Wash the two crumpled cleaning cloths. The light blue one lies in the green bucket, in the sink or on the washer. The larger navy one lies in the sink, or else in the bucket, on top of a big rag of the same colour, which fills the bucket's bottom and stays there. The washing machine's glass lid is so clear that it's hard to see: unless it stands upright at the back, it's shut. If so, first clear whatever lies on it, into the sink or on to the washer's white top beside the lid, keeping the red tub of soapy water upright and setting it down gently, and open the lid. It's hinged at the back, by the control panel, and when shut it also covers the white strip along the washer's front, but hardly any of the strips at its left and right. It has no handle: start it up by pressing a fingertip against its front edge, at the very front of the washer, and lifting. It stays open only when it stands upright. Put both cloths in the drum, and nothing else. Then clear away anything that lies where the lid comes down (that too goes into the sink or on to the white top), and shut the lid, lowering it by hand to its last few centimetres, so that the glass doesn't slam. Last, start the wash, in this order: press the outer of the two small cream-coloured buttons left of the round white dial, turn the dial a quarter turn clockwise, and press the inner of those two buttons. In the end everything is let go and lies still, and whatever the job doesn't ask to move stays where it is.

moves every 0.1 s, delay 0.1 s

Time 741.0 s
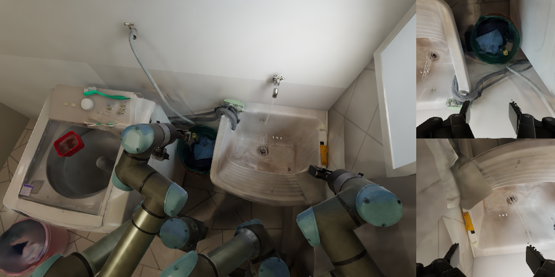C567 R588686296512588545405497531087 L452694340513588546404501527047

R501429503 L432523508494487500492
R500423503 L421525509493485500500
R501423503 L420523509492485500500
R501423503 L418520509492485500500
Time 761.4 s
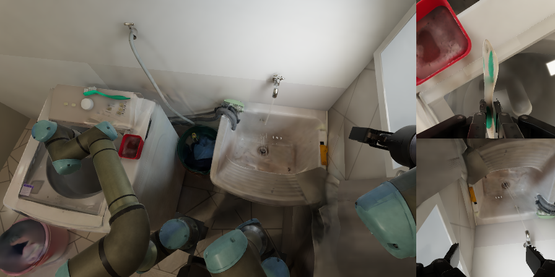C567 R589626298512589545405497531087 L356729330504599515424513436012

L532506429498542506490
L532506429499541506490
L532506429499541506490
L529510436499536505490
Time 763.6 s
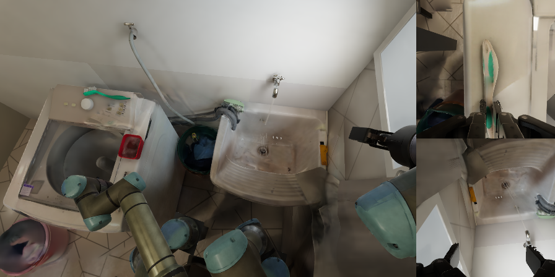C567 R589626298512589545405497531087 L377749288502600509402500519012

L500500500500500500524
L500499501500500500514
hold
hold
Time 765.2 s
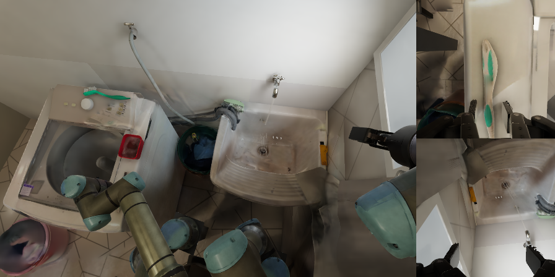C567 R589626298512589545405497531087 L377748288502600509402500519036

L498473497501500500540
L497462496501501500538
L487454496502507501525
L478457498503514501512
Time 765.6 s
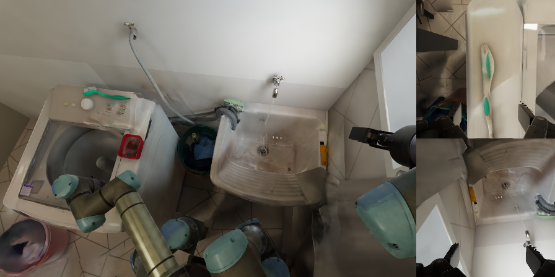C567 R589626298512589545405497531087 L376736287502599510402500521087

L459466500505525502500
L447475502507533502500
L435482503508541503500
L432483504509543504500
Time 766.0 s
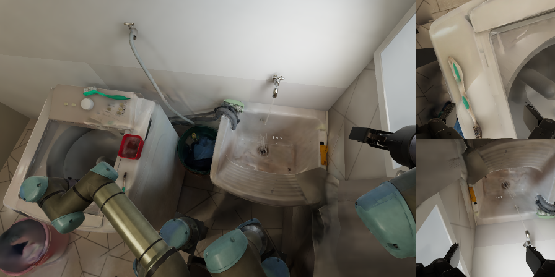C567 R589626298512589545405497531087 L358725287504598517417494556087

L430484505510544504500
L430484504510544503500
L431486501512543503500
L432489498513542504500
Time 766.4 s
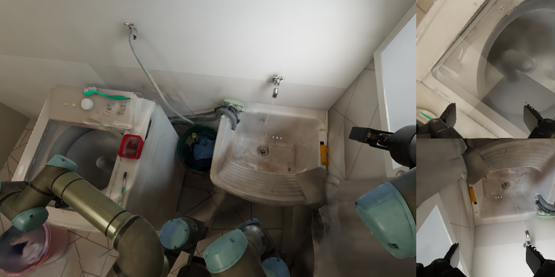C567 R589626298512589545405497531087 L332719288512596525461481590087

L437496489519538504500
L440501482524535504500
L450511469531527502500
L456517463534521501500
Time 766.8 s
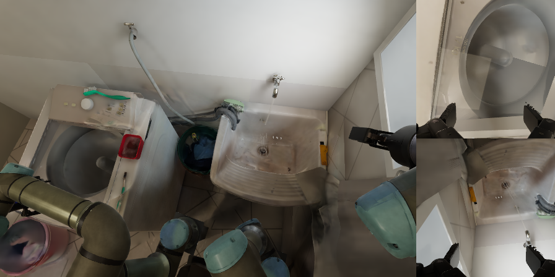C567 R589626298512589545405497531087 L310718282522587545504453588087

L469525455536512498500
L475527453537507496500
L484531450538503494500
L485531449538501493500
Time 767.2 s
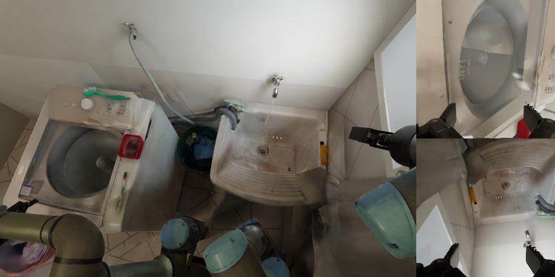C567 R589626298512589545405497531087 L301728265532557576511418557087

L489532454535500493500
L491531459533500493500
L497530478527500495500
L500530492522499496500
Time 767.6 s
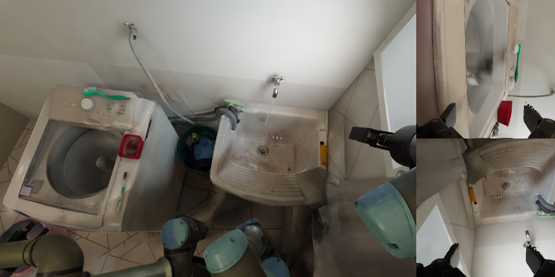C567 R589626298512589545405497531087 L298739250535517592503402517087

L504523507513499497500
L503517509507500498500
L503507507
L501505503
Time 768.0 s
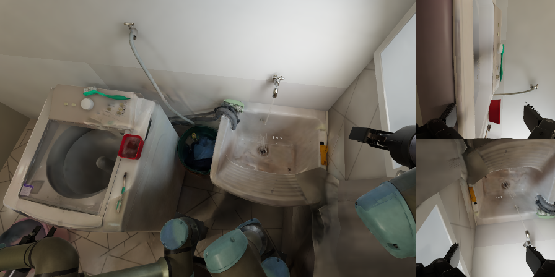C567 R589626298512589545405497531087 L299745252535506593501400505087

hold
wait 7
L501500501
L501501504
L501501505
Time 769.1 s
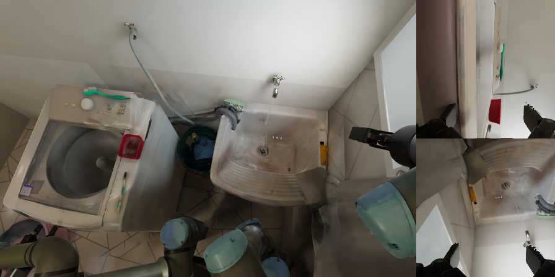C567 R589626298512589545405497531087 L299746253535505593500400505087

L500499504
L500497501
L500497500
L500497500
L500497500
hold
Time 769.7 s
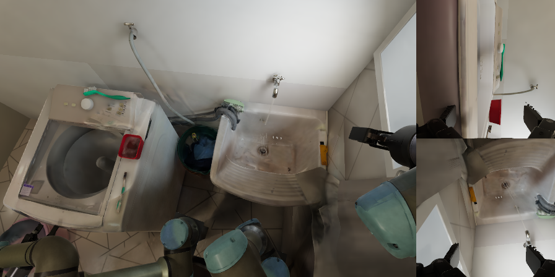C567 R589626298512589545405497531087 L299746253535505593500400505087

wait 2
L500500501
L500500503
L500500503
L501501503
L501501502
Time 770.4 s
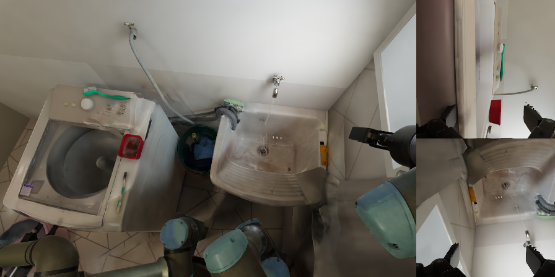C567 R589626298512589545405497531087 L299746254535505593501400505087

L501501502
L500500502
L501500503
L501501502
L501501502
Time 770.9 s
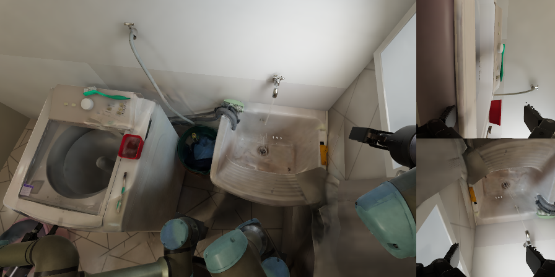C567 R589626298512589545405497531087 L300746254535505594501400505088

L500501502
L500501502
L500501502
L500501502
L500501502
L500501502
L500501502
L500501502
L500501502
L500501502
L500501502
L500500501
L500499499
L500498499
L500498500
